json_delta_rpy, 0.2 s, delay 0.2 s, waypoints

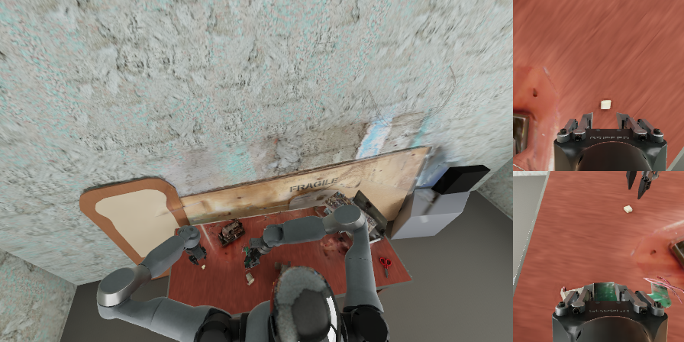R 348 164 101, -10 50 -86, 98 17 -1, 33. L 384 416 71, 0 0 -100, -64 77 0, 38. Camera -94 80 1293, 69 0 -72, -3 -100 -3

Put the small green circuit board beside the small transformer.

{"right": {"position": {"x": -8.9, "y": 32.3, "z": -2.7}, "rotation": {"roll": -0.2, "pitch": -0.8, "yaw": 0.5}, "grip": 0.00}, "left": {"position": {"x": -0.1, "y": 0.0, "z": 0.1}}}
